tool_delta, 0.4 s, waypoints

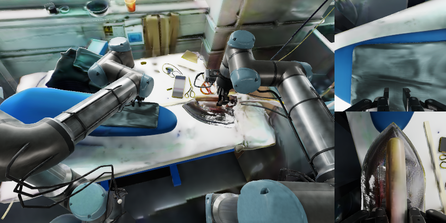R 231 704 531, 0 100 0, 2 0 100, 30. L -136 789 575, 10 99 -14, -99 11 6, 26. Camera 972, 1 83 56, 100 -1 0

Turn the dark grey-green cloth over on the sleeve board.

R500500500500500500470 L519405539487485499501
